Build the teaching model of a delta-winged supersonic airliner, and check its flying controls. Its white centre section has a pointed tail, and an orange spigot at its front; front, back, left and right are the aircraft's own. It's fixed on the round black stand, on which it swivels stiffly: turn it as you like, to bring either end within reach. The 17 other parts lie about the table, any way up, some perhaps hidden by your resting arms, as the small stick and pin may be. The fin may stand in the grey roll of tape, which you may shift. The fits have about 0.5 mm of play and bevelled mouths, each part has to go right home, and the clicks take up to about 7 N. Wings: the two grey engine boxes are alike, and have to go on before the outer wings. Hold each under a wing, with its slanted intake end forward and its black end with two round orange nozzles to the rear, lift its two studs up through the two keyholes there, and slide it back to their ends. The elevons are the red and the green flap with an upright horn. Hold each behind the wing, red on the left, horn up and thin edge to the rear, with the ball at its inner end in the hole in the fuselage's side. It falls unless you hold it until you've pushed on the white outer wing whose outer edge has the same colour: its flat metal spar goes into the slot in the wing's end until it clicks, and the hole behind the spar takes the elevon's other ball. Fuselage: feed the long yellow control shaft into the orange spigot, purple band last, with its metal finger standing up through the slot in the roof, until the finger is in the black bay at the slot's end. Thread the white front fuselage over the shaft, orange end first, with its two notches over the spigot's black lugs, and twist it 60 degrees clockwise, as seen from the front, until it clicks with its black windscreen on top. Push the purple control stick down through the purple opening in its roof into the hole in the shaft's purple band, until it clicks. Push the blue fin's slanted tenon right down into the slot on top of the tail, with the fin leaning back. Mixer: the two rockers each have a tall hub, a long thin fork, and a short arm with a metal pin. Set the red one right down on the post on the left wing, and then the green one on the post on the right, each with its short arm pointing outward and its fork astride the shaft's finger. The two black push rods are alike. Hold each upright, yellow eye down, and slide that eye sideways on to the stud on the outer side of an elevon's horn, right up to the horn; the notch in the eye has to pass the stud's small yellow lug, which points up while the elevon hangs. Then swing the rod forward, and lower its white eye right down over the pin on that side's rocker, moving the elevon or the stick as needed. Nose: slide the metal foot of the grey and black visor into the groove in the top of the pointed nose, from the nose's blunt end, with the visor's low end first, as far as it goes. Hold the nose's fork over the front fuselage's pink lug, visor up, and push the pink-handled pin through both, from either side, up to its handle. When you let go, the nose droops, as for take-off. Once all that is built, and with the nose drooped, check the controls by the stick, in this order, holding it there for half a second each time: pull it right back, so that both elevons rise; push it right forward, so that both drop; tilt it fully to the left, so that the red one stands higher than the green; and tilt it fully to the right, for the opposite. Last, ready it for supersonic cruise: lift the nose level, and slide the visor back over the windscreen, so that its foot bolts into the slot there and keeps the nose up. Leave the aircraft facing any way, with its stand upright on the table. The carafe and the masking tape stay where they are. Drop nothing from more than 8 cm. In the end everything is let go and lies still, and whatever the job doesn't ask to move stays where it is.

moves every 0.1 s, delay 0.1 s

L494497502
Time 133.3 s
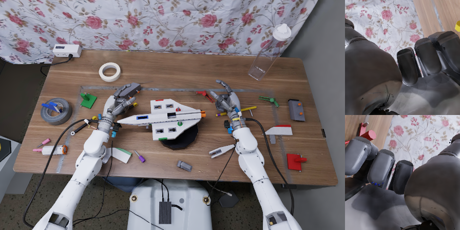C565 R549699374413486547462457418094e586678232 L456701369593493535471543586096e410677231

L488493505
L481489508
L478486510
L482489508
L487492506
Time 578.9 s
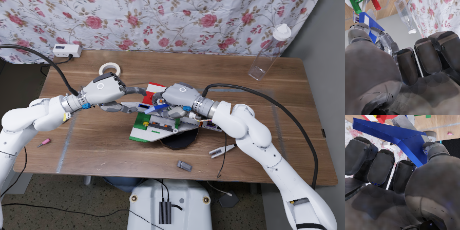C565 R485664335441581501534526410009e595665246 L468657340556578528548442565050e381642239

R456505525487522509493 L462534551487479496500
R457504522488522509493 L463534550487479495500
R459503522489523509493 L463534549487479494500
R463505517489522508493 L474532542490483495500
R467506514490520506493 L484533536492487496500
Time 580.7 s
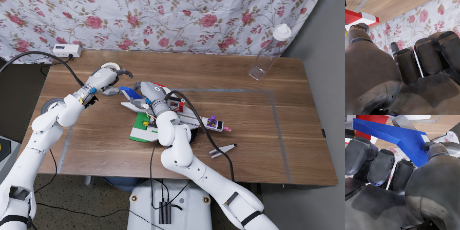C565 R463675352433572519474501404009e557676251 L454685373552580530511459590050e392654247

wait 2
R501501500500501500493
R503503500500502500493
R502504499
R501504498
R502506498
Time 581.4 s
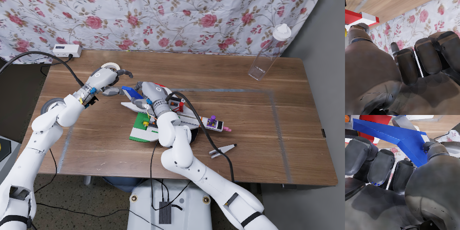C565 R464675352433572521472502404009e557677250 L454685373552580530511459590050e392654247

R503508498
R505509499
R506509499
R506508500
R505507500
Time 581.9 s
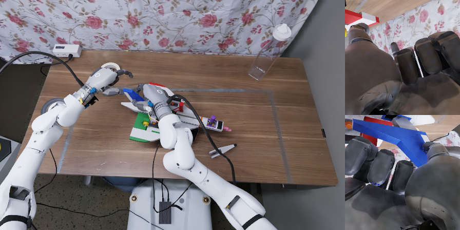C565 R465678351433572520472502404009e558678248 L454685373552580530511459590050e392654247

R504506500
R505506500
R506508500
R506508500
R505507500
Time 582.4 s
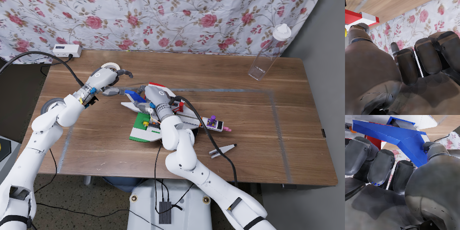C565 R466680350433572520473502404009e560679246 L454685373552580530511459590050e392654247

R505507500
R505507500
R505507500
R506508500
R505508501
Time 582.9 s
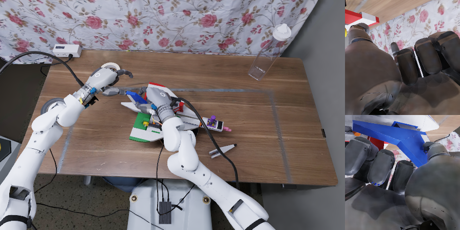C565 R467681350433571521473502404009e561680245 L454685373552580530511459590050e392654247

R505508501
R504507501
R503506501
R503505501
R503504501
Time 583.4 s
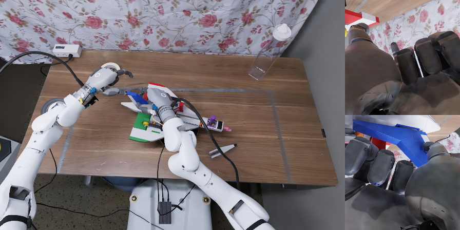C565 R468682350433572520472502404009e561680244 L454685373552580530511459590050e392654247

R503504501
R502504501
R502503501
R502503501
R503504500
R503504499
R503504499
R502502500
R501502500
R501502500
R501502500
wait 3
R502502500
R502502499
R502502499
R502502500
R502502500
R502502500
R502502500
R502502500
R502502500
R502502500
R502503500
R501503501
R501503501
R501503501
R501503501
R501503501
R501503501
R501503501
R501503501
R501503501
R502503500
R502502500
R502502500
R502503500
R502503500
R502502500
R502502500
R502503500
R502503500
R502502500
R502503500
R502504500
R502504500
R502504500
R502504500
R502504500
R502504500
R502504500
R502504500
R502504500
R503505500
R503506500
R503506500
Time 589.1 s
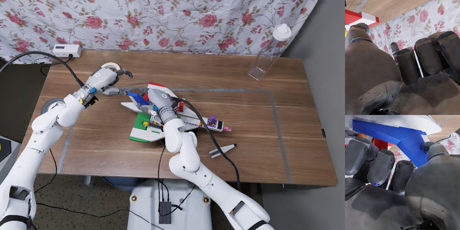C565 R468683350433571521472502404009e562680244 L454685373552580530511459590050e392654247

R503505500
R503505500
R503506500
R503506500
R503505500
R503505500
R503506500
R503506500498501499515
R503505500498501499515
R503505500499501499511
R497497499
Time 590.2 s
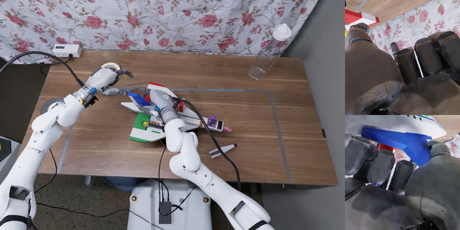C565 R470685350434572520471501404019e562680244 L454685373552580530511459590050e392654247

R497497498
R498498499
hold
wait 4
R506493498 L494493497
R511487497 L489486494
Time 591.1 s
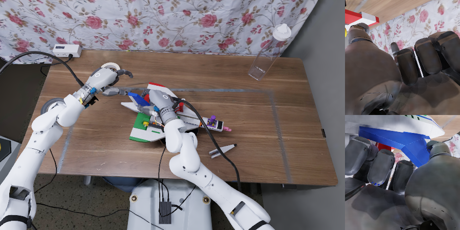C565 R470684349434572520472501404019e564680244 L454684373553580530511459591050e391653246

R520481497 L483478490500499499500
R526477497 L481476488499498498500
R539480500498498497500 L481478488496495490500
R549486502497495495500 L484480489493492481500
R565489509497495492526 L485484488490490475500
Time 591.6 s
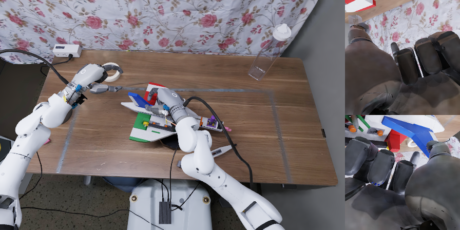C565 R483677346435575514477498403019e575676244 L445671369563572531498462593050e385650239

R572492509497495491526 L486485486488490472500
R576496511498496490513 L485485485488491470500
R576500511498496489500 L486485485488492470500
R574511511500496488500 L485484485488493470500
R573518513502497488500 L486483484489494470500
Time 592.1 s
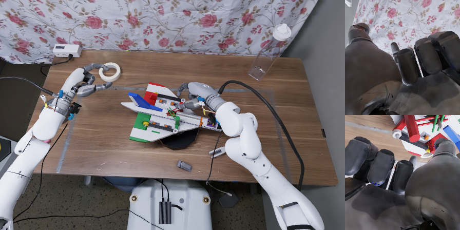C565 R516677349448585503487496401043e597666242 L437660363588536531470493595050e383653226

R570528511504497488500 L486485485490496473500
R567533510505496489500 L487486485490497476500
R565539504505495490500 L490488487492498480500
R565542500506494492500 L493490489494499484500e502505483
R562544489503491493500 L494494492496499489500
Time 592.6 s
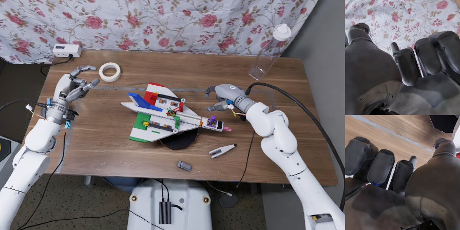C565 R545692352462592509498509400043e611657231 L430652358594502533467521592050e383654217

R560545480500489494500 L496495494497499493500
R554541468498488497500 L499498497498500496500
R548539459496488499500
R536535450495487503500
R526530446494487507500
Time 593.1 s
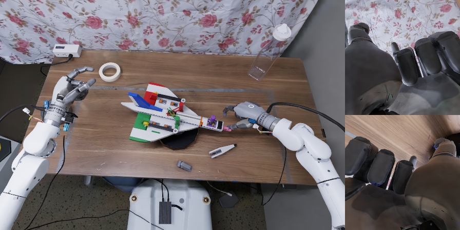C565 R567710335463593498522507403043e617651223 L429650357594497533468525591050e383655214

R515524450495488508500
R507520456496489508500
R499518471498493505500
R496519485500497503500
R494515494
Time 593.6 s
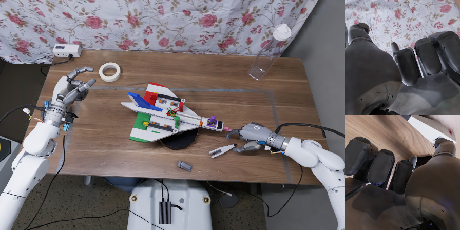C565 R569720316455589488537506407043e617651222 L429651357594497533469526591050e383655214

R496514497
R498506501
hold
hold
hold
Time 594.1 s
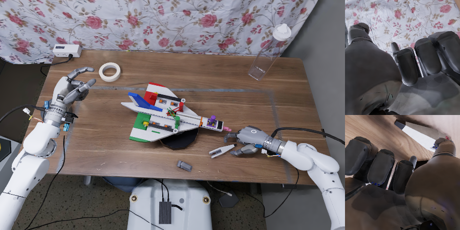C565 R568724316454588487537506407043e615655223 L429651356594497533469526591050e383655214

hold
R496506499499500500500
R492513498497499500500
R489519497497499501500
R488520497
R490515498
R493511498
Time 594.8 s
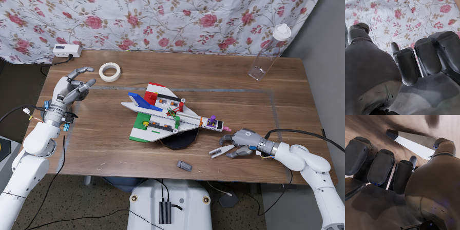C565 R563732314454587484539504408043e612658225 L429651356594497533469526591050e383655214

R498506500500501500460
R499502501499501500460
R500501500499500500479
R500501499500500500480
R500500500500500500480
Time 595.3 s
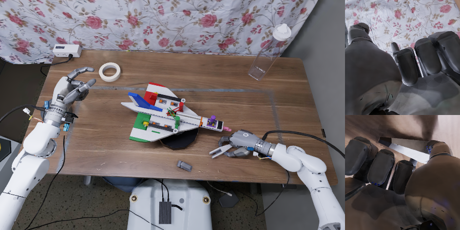C565 R562733314454587484538504408023e611659225 L429651356594497533469526591050e383655214

R501501499
R501497500
R501493500
R506487502
R512484504
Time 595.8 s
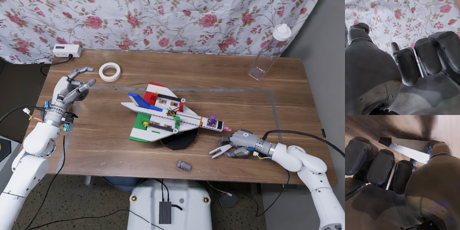C565 R563731314453587484538503408023e612658225 L429651356594497533469526591050e383655214

R516482506
R518481508
R512487506
R505494504
hold
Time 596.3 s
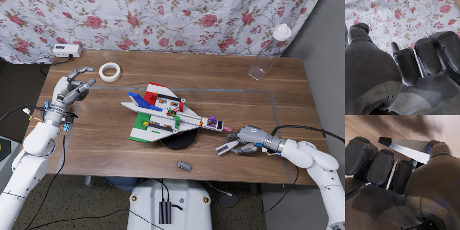C565 R568725316454587484538503408023e614655226 L429651356594497533469526591050e383654214

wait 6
L507503496500502503495
L515506492500504506495
L528510486499508511500
L537513482498511514500
L547518476498514518500
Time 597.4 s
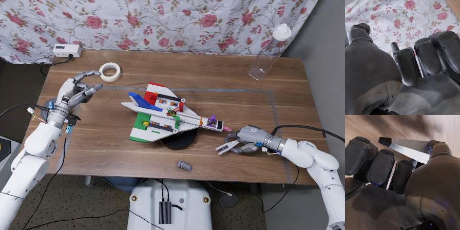C565 R568724316454587484538503408023e614655226 L439654352597510524475523594048e381650214

L554521472499516521500
L558523468499517523500
L558522466500517524500
L557522464502518524500e496488511
L556521463504518524500e500497513
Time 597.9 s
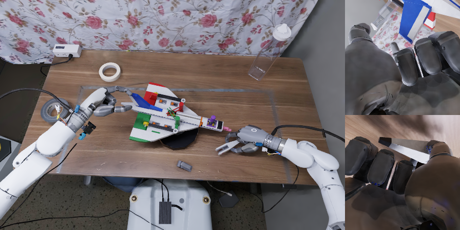C565 R568724316454587484538503408022e614655226 L466667335587549497495516599048e377640219

L554520464506517523500
L554519462507518523500
L552523460508518522500e505509519
L551524459510517521500e509520518
L549528462509515518500
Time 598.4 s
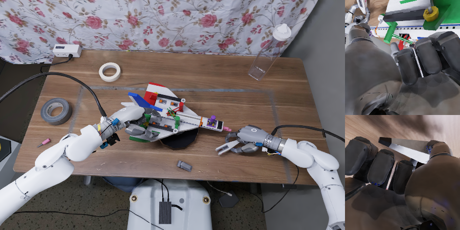C565 R568724316454587484538503408022e614655226 L491680316556582485519506598048e379643226

L546532464508513517500
L538538470506510516500
L534540474505507514500
L528543477505505513500
L526545476505505512500
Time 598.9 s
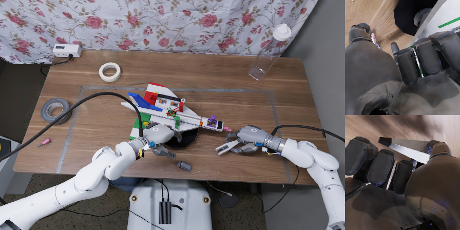C565 R568724316454587484538503408022e614655226 L506700304527596492532499595048e387656234

L521545478504504511500
L517545481503503510500
L511539487502502506500
L507535491500502503500
L502527497
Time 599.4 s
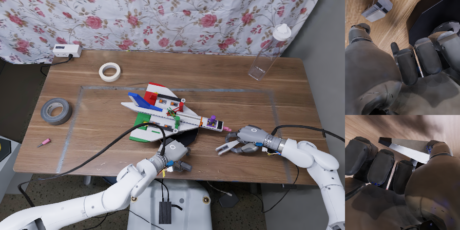C565 R568724316454587484538503408022e614655226 L513718297513599498537497593048e396666234

L501520499
L500510500
L500504500
hold
hold
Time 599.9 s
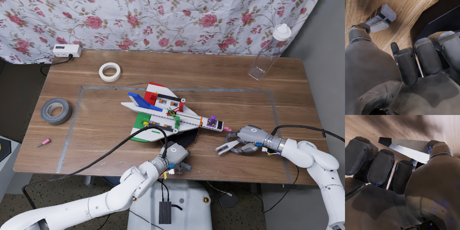C565 R568724316454587484538503408022e614655226 L514723297512599497537498593048e398668234

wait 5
L500508501
L499515501499500501500
L499522499
L501524498
L502521497
L501516497
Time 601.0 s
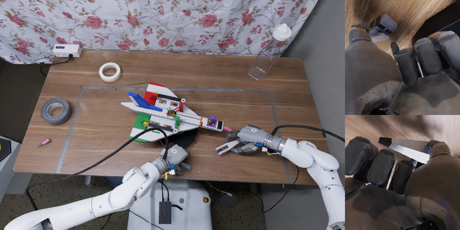C565 R568724316454587484538503408022e614655226 L514732297512599497537499593048e399669233

L501507499499500500492
L500503500499500500492
hold
hold
hold
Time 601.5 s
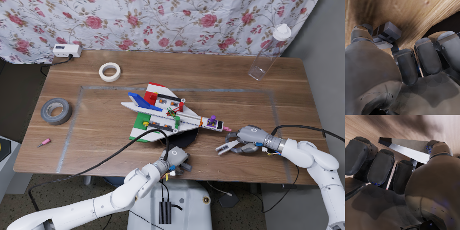C565 R568724316454587484538503408022e614655226 L514734297512599496537500593039e400670233

hold
L500500501500500500492
L500502501500500500492
L500502500500500500492
hold
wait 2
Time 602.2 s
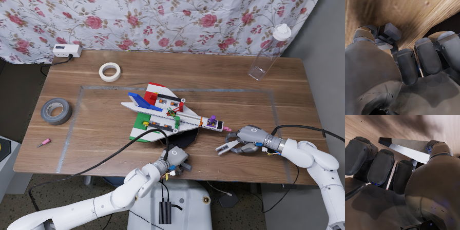C565 R568724316454587484538503408022e614655226 L514735297512599496537500593027e400670233

L500500500500500500474
L500500500500500500474
L500500500500500500478
L500500500500500500478
L500500500500500500478
L500497500
L500493500
L500484500
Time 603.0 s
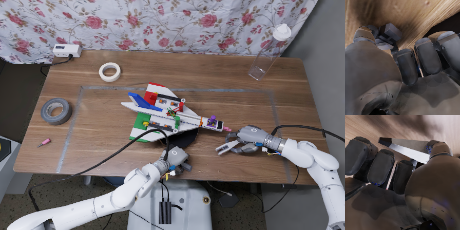C565 R568724316454587484538503408022e614655226 L515734296512599495537500593025e400670233

L499476502
L500473503
L500473503
L500483502
L500492502
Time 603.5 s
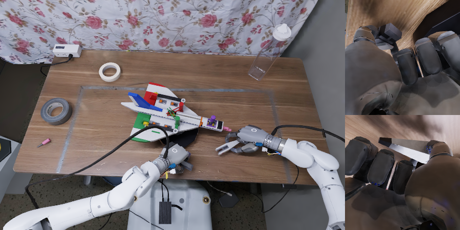C565 R568724316454587484538503408022e615654225 L515724296512599495537500593025e398668234

hold
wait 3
R496486494503496501490e504496496
R487460481509488503490e509488491
R485453477511485504490e511486489
R492473486506492502490e506491494
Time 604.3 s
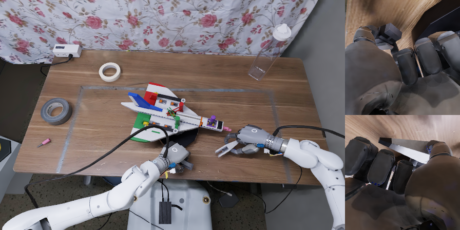C565 R564712311452587486550514414022e616652224 L514724297512599496537500593025e398668234

R499495495
R500502498
hold
hold
hold
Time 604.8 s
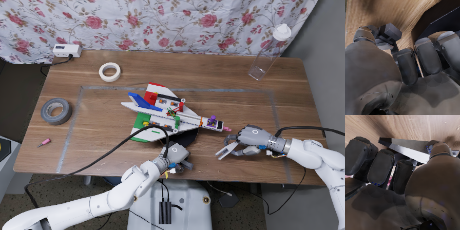C565 R564711309453587486551514415022e618649224 L514724297512599496537500593025e398668234

hold
R488482505506495500490e501496504
R462442509519484502490e504488513
R442409505528475503490e506480519
R450420497524477502490e506481517
R476460496512488500490e503489509
R494491499503497500490
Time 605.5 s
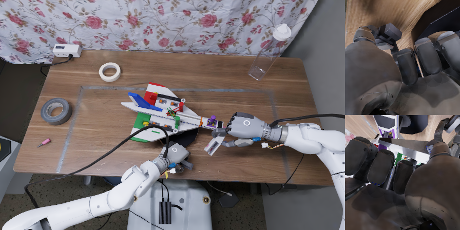C565 R545683311453588501571538441022e619645228 L514724297512599496537500593025e398668234

hold
hold
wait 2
R494495502502499501490e499500502
R478481511509496502490e497502509
R457459522519493504490e494502519
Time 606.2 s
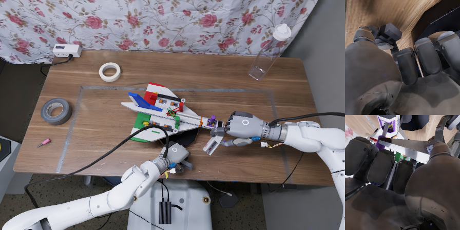C565 R542682312452588503572541444022e618644231 L514724297512599496537500593025e398668234

R439435527527490507490e491502528
R430418522532488508490e488499534
R428411512535486508490e487496536
R434414499534485507490e488492535
R447427491528486506490e489491530
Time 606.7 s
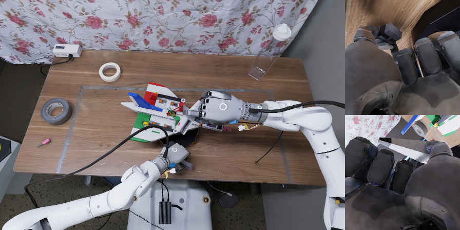C565 R511647321440571536573567488022e614644243 L514724297512599496537500593025e398668234

R466452490518491504490e493493520
R485478495508496502490e497496509
R496494499
hold
hold
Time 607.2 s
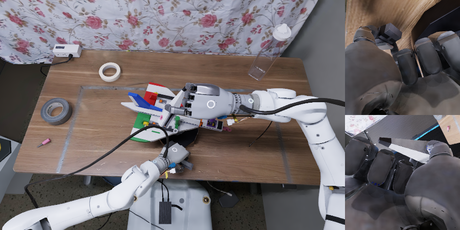C565 R503635318434563541571570505022e612642250 L514724297512599496537500593025e398668234

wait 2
L501500497498500497490
L502500494495499495490
L502499489489498492490
L503498485485497489490
L501495487481494486490
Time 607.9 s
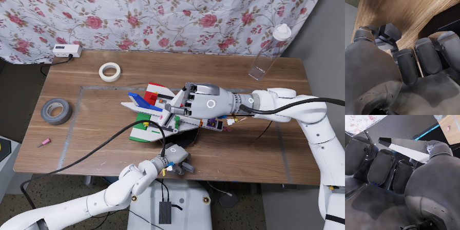C565 R503635318434563541571570505022e612642250 L516723292523596481535510593025e396667232

L499494486477491484490
L495491490475490485490
L493489491474490486490
L490482494473490487490
L488479493472491488490
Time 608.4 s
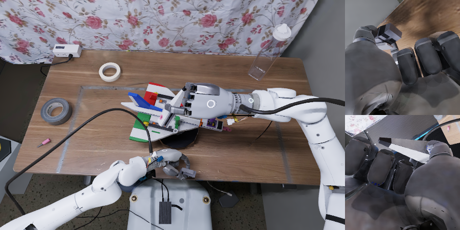C565 R503635318434563541571570505022e612642250 L515717284551567447529545585025e393665228

L484473498472492488490
L482469500471492488490
L479462505472492487490
L478457506472493486490
L475454510473493485490
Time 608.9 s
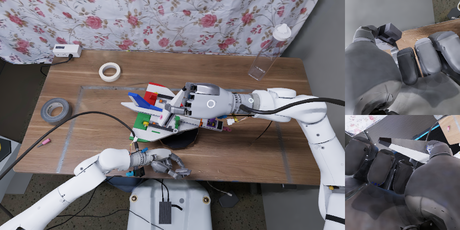C565 R503635318434563541571570505022e612642250 L508698282569518430536576554025e390663224

L474452512474493485490
L473450514474493483490
L474448515475492482490e503505489
L474448516476492481490e506508487
L475446515477493480490
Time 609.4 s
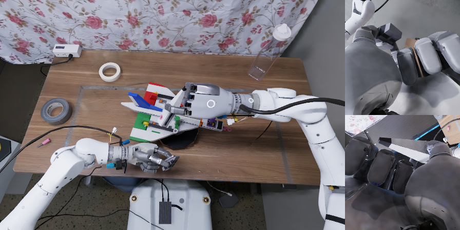C565 R503635318434563541571570505022e612642250 L496670287572464441557579521025e390663222

L479453516480494482490
L482459516483494485490
L490472519489496490490
L497481521495498495490
L502488519498499498490
